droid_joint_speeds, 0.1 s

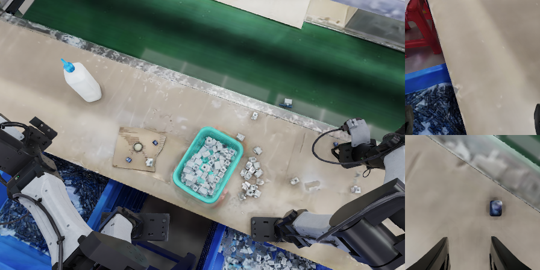R joints -47 91 55 -45 -20 -60, 240 -409 59, 35 12 -93, 25 -97 -3, 34. L joints 51 66 44 -14 0 0, 227 505 183, 51 63 -58, 77 -63 0, 97. Camera 48 20 814, 30 1 -96, 2 -100 0

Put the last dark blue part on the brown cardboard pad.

[-0.03, 0.09, 0.03, 0.03, 0.00, -0.03, 0.65, 0.00, 0.00, 0.00, 0.00, 0.00, 0.00, 0.00]
